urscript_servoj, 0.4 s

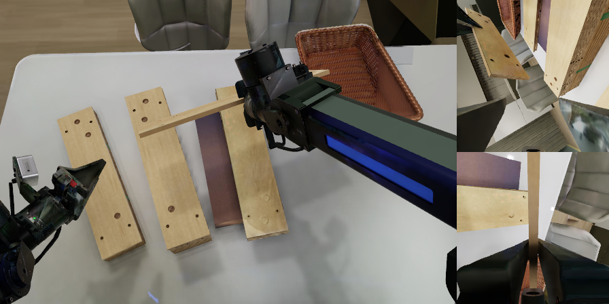R joints 18 118 83 -16 9 98, 506 -96 247, 62 6 -78, 77 12 62, 8. L joints 9 114 41 39 50 -43, 420 202 232, 67 -64 -39, -4 49 -87, 65. Camera 173 13 800, 38 -8 -92, -21 -98 0
servoj([0.3082, 2.0680, 1.4448, -0.2721, 0.1571, 1.7139]) # right
rq_move(230) # right
servoj([0.1512, 1.9856, 0.7130, 0.6747, 0.8673, -0.7458]) # left
rq_move(56) # left

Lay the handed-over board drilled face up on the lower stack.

servoj([0.3053, 2.0689, 1.4464, -0.2720, 0.1818, 1.7136]) # right
rq_move(255) # right
rq_move(55) # left
